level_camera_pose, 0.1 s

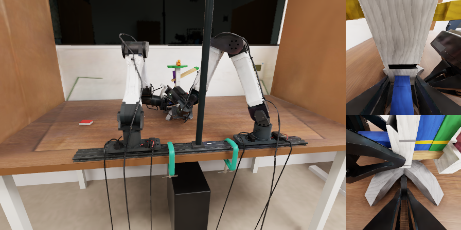R 36 360 928, -14 57 81, 99 0 17, 12. L 16 311 985, 96 23 18, 18 2 -98, 44. Camera 378, 0 36 93, 100 0 0
R509590482486557581599500517012 L504578496596523518518502402044

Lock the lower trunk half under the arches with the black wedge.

R509591482486558580598500518007 L504577497595525520519504402032
